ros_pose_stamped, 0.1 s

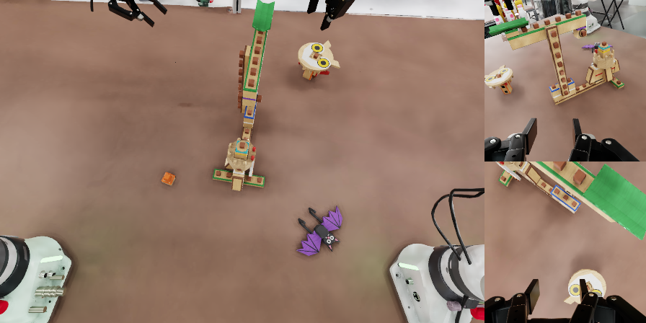R 554 -184 346, 1 -2 -100, 88 48 0, 53. L 615 222 277, -40 -75 -52, -82 55 -16, 46. Camera 5 1 790, 37 -2 -93, 2 -100 3
right_pose: {position: {x: 0.5538, y: -0.1841, z: 0.3456}, orientation: {x: 0.509, y: 0.861, z: -0.006, w: 0.008}}
right_gripper: {position: 0.0530}
left_pose: {position: {x: 0.6153, y: 0.2218, z: 0.2768}, orientation: {x: 0.374, y: -0.788, z: 0.291, w: 0.392}}
left_gripper: {position: 0.0461}

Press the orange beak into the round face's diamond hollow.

right_pose: {position: {x: 0.4957, y: -0.1141, z: 0.3446}, orientation: {x: 0.575, y: 0.818, z: 0.001, w: -0.004}}
right_gripper: {position: 0.0535}
left_pose: {position: {x: 0.6153, y: 0.2219, z: 0.2769}, orientation: {x: 0.375, y: -0.788, z: 0.290, w: 0.392}}
left_gripper: {position: 0.0464}
